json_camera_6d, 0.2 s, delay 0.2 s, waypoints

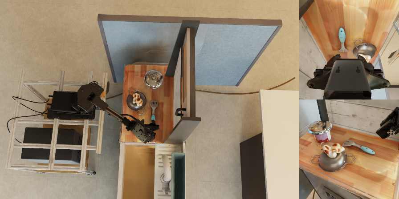R -9 103 1321, 3 -26 96, -100 -6 2, 31. Camera 1420, 0 -28 -96
{"arm": {"position": [-0.009, 0.103, 1.321], "rotation": [-0.053, 0.962, 0.266, -0.998, -0.059, 0.017], "gripper": 0.031}}

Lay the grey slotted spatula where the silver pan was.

{"done": true}
